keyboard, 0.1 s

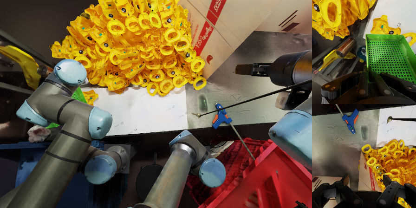R 302 381 194, 0 88 47, -100 -1 1, 88. L -461 543 180, -70 71 7, 32 40 -86, 4. Camera 810, -2 98 20, 100 2 0

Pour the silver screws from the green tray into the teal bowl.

L> d16 f12 s3 e1 l6 x4
